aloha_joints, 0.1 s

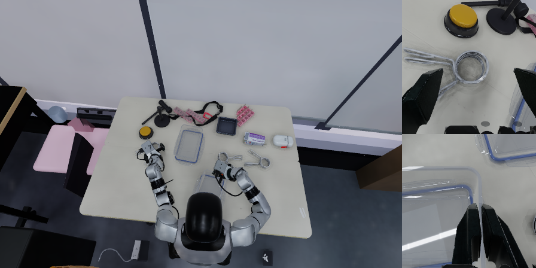R joints -42 -40 28 -9 21 50 49, 306 -38 67, 22 72 -66, 95 -30 -1, 3. L joints -47 16 34 9 -22 65 22, 417 287 86, 78 26 -57, 47 -84 26, 82. Camera -98 10 1175, 49 3 -87, 6 -100 1
[-0.828, 0.271, 0.586, 0.154, -0.384, 1.131, 0.376, 1.00, -0.741, -0.703, 0.483, -0.149, 0.364, 0.870, 0.859, 0.04]

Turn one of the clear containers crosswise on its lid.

[-0.828, 0.271, 0.586, 0.154, -0.384, 1.131, 0.376, 1.00, -0.605, -0.743, 0.343, -0.293, 0.411, 1.022, 0.729, 0.00]
